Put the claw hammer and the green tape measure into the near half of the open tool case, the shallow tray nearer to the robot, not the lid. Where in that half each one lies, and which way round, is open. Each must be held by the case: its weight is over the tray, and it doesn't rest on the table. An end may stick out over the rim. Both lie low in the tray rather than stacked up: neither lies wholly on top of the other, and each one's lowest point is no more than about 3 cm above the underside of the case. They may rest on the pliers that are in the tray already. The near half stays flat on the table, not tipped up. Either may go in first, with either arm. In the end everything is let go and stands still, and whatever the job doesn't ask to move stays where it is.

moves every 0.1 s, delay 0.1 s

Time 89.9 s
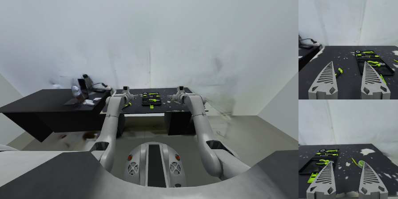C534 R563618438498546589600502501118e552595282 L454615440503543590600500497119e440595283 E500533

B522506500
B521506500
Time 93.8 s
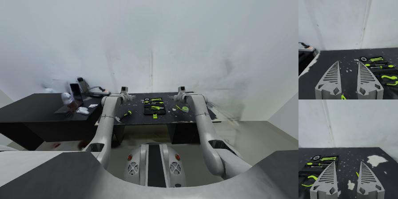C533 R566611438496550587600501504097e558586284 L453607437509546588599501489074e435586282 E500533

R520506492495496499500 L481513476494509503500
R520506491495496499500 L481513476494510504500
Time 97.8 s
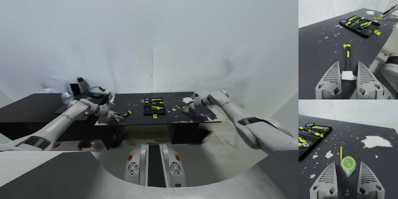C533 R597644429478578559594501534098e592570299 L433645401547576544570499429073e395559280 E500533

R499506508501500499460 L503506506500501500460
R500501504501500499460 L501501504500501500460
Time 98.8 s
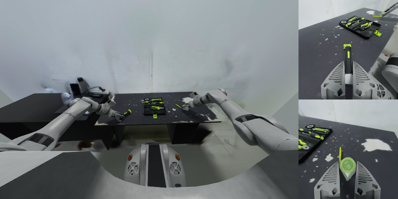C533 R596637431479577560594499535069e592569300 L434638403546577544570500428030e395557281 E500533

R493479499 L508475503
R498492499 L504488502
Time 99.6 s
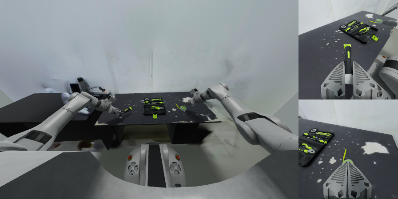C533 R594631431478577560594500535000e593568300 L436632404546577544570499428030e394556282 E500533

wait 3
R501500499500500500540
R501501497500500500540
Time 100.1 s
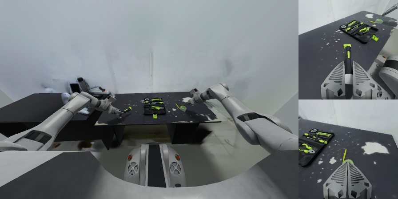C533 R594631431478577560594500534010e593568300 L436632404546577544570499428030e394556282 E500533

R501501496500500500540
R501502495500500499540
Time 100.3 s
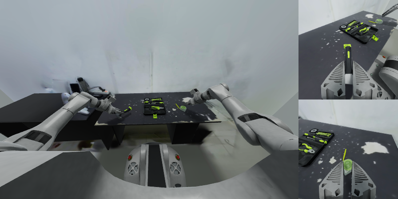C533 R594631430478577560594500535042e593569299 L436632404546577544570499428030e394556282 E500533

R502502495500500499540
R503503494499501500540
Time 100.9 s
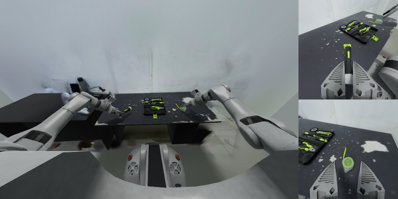C533 R595634428478577560594500534098e593570298 L436632404546577544570499428030e394556282 E500533

R493526515
R494522516
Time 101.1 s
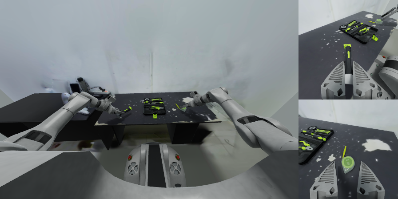C533 R594640430478577560594500534098e591570300 L436632404546577544570499428030e394556282 E500533

R495518514
R496515512
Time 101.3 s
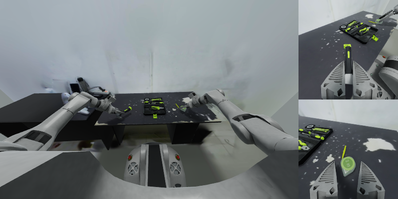C533 R593644433478577560594501534098e588568302 L436632404546577544570499428030e394556282 E500533

R498506508500500499460
R499500504500500499460
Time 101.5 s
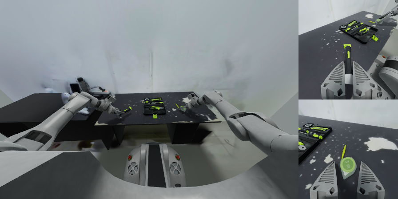C533 R592646434478577560594501534082e586568304 L436632404546577544570499428030e394556282 E500533

R501498503500500499460
R501500501500500499460
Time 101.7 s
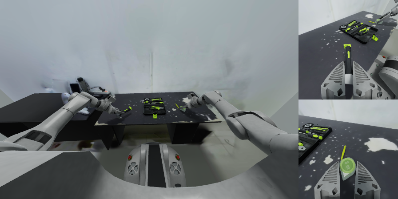C533 R592646435478577560594501534068e586567304 L436632404546577544570499428030e394556282 E500533

R501499501500500499460
R500499501500500499460
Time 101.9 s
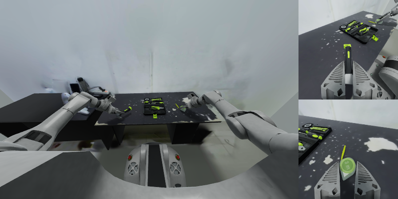C533 R593646435478577560594500534068e586567305 L436632404546577544570499428030e394556282 E500533

R499485500
R497471500
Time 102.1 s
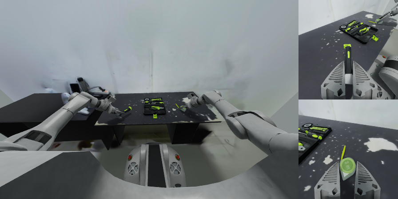C533 R592644435478577560594500534068e587567304 L436632404546577544570499428030e394556282 E500533

R495464500
R491464498
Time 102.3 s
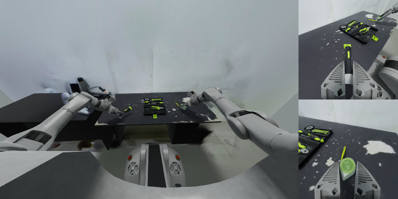C533 R592637435479577560594499534068e588567304 L436632404546577544570499428030e394556282 E500533

R492478498
R496492499
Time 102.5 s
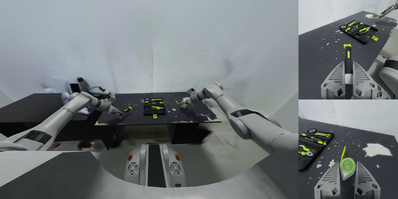C533 R590632435479577560594499534068e588566304 L436632404546577544570499428030e394556282 E500533

R499500498
hold
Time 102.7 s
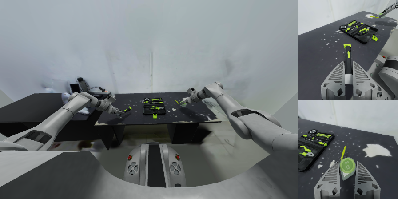C533 R590631435479577560594499534068e589566304 L436632404546577544570499428030e394556282 E500533

hold
hold
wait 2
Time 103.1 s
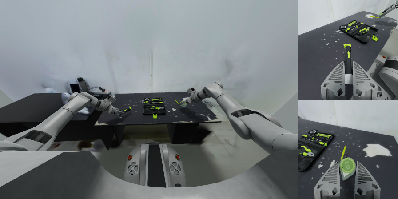C533 R590631435479577560594500534068e589567304 L436632404546577544570499428030e395556282 E500533

hold
R486500498500497500490 L514500505
R473500496500494500490 L528500510
R478501496500496500490 L522499509
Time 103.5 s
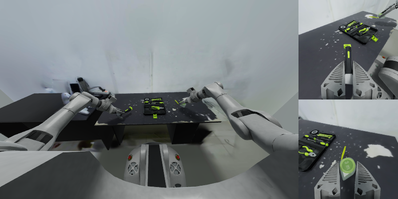C533 R585631434477577559593499537068e588567303 L442633405547577544569498428030e396556283 E500533

R478501496500496500490 L520497511
R471501495500494500490 L525499514
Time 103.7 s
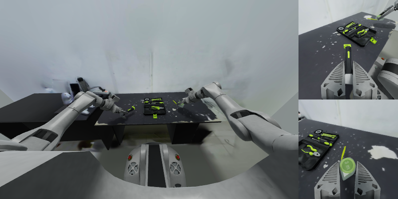C533 R582631433475577559592500539068e588568303 L445633406547577544570499428030e398558285 E500533

R464501494500492500490 L535498516
R475501495500495500490 L522497512
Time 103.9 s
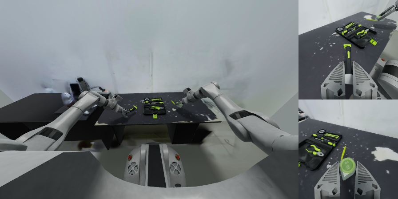C533 R575631432472577557590500544068e587569302 L452633408547577544569498428030e400559288 E500533

R476500496500495500490 L522497512
R470501495500494500490 L526499514
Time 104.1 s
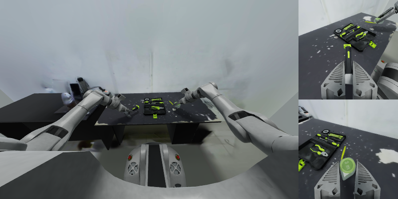C533 R571631432471577556588500547068e587569302 L456632410547577544569499428030e403559291 E500533

R463500494500493500490 L535498515
R475500496500495500490 L522498512
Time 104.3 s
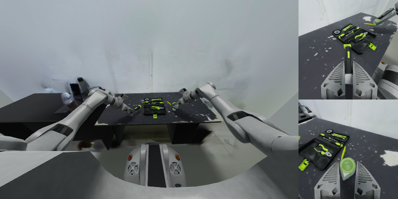C533 R566631431468577555587500550068e586570302 L462632412547577544569499428030e405560293 E500533

R475501496500495500490 L522498512
R471500496500494500490 L525500514
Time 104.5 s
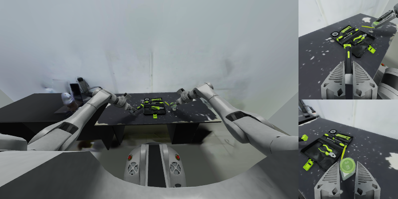C533 R560631429466577554585500553068e585570302 L468632414547577544569499428030e409561296 E500533

R464498495501492500490 L534498515
R476497498501495499490 L522497512
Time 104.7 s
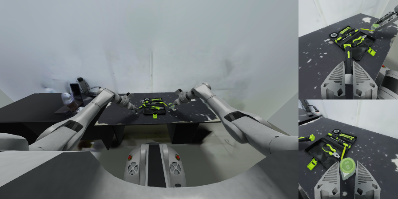C533 R553632428463577552582501557068e584571302 L475632416547577544569498428030e412561299 E500533

R476497499501495499490 L522498512
R471498498501494499490 L526500514
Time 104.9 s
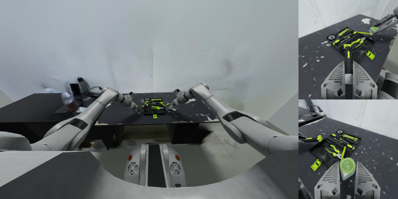C533 R549632427462577551580500560068e583571302 L479632418547577544569499428030e415561302 E500533

R465497496501492500490 L535498515
R476496499501494500490 L523497512
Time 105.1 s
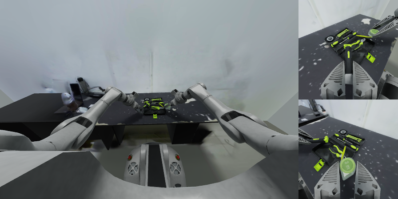C533 R544632426460577549578501563068e582571302 L484632420547577544569498428030e418561304 E500533

R478497500501495500490 L522498512
R474500499501494499490 L526501514
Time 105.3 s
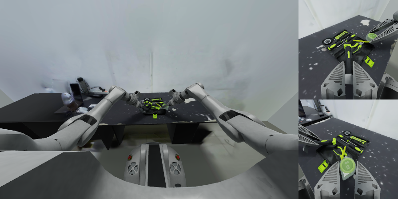C533 R538631425457577547575501566068e580571303 L490632422547577544570499428030e423560307 E500533

R470501498501493499490 L532500513
R481508500501496500490 L523507511
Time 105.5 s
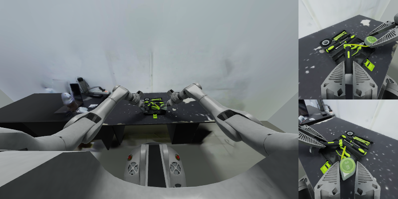C533 R533632424456577546573501569068e579570304 L495633424547577544570498428030e426560309 E500533

R490516502 L514516509
R496518501 L505518505
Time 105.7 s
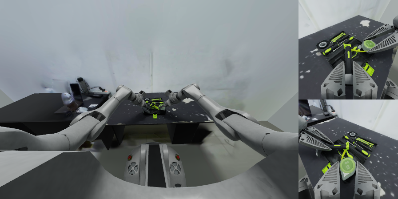C533 R530634424454577545571501570068e578571304 L500636425547577544570498428030e430559311 E500533

R499515500 L501513503
R500508501501500499522 L498507503501500502522
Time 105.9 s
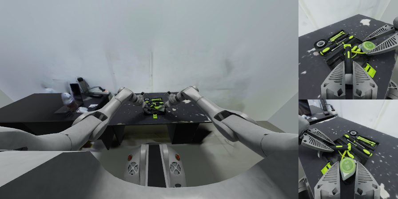C533 R529636424454577545571501570068e577571303 L500638426547576544570498428030e431560311 E500533

R501504502501500499522 L498504502500500502522
R501501502501500499521 L498502501500500502521
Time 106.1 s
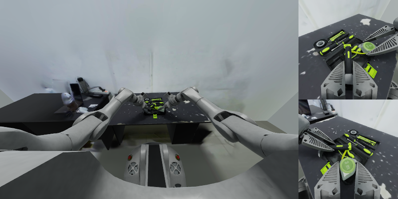C533 R529638424454577545571501571084e577572303 L501639426547577544569498428047e432560311 E500533

R501501502501500498505 L497501502501500501505
R501501502 L497501501
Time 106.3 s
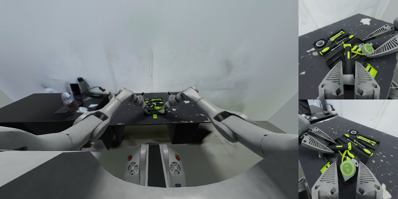C533 R529637424454576545571501571087e577572303 L501639426547576544569499428050e432560311 E500533

R501502501 L496502500
L497502500
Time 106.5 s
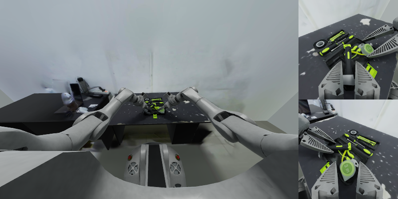C533 R529638424455577545571500571087e576572303 L501639426547576544569499428050e432560311 E500533

R503489498500500500500 L495491498
R505478495501500501500 L493479495501500499500
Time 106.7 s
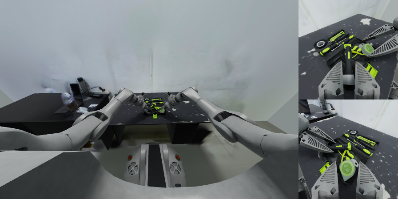C533 R529637424455577546571499571087e577572303 L500638426546577544569500428050e431560311 E500533

R516468492503500503500 L484468492503500497500
R524466488504500505500 L476466488503500496500
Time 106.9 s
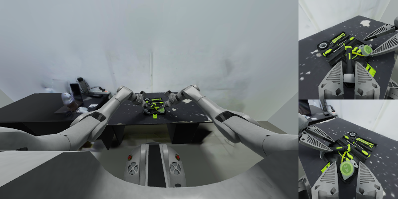C533 R531629424454575548571499571087e581572301 L497630426548575547569501428050e427561309 E500533

R535471486504500505500 L468471485504500495500
R539477484504499505500 L463476485505500495500
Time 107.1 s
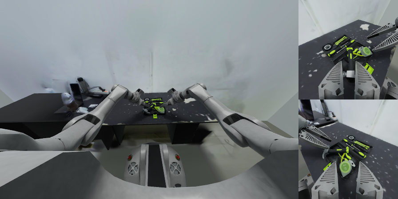C533 R538622422451571550571500570087e587573298 L491623424550571549570500428050e420562304 E500533

R534483487504499504500 L467484486504501496500
R527487489503500503500 L475487488503501496500
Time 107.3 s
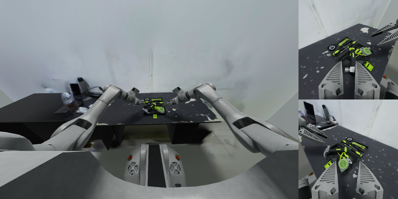C533 R545618419449568552571499570087e592574294 L484619422552568552570501429050e415564299 E500533

R513493493 L488493492
R504498496 L498500494
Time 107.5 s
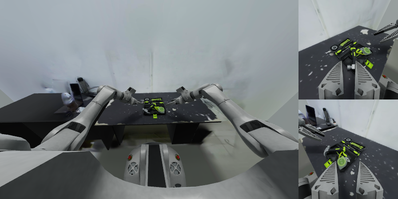C533 R549617418449567553572499570087e595574292 L479617421553567553570501429050e412564296 E500533

R498499498 L504500496
R498499498 L504499498
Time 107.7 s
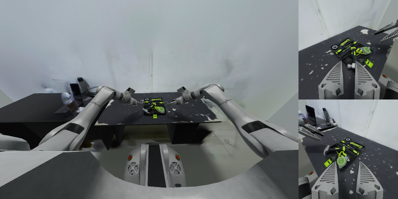C533 R549617418449567553571499570087e595574291 L480618420553567553570501429050e412564295 E500533

R497498498 L504499498
R497498499 L504499498
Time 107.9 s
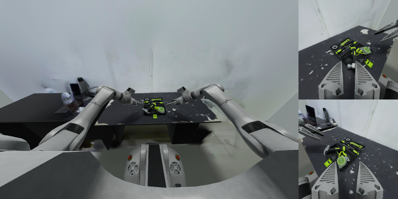C533 R549617418448567553571499570087e595575291 L480618420553567553570501429050e412564295 E500533

L502500499
L501499499
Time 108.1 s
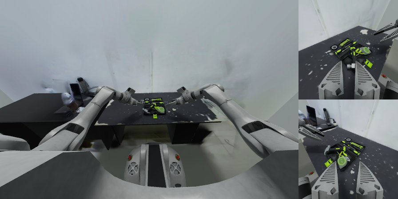C533 R549617417448567553571500570087e595575291 L480617420554566552570500428050e412564295 E500533

L501500499
hold
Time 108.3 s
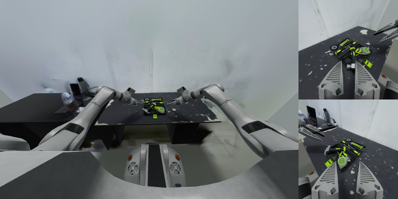C533 R549617417448567553571500570087e595575291 L480617420554566552570500428050e411564295 E500533

hold
hold
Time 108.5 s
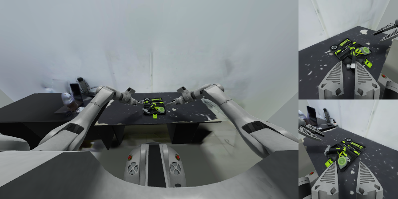C533 R549617417448567553571500570087e595575291 L480618420554566552570500428050e411564295 E500533

hold
hold
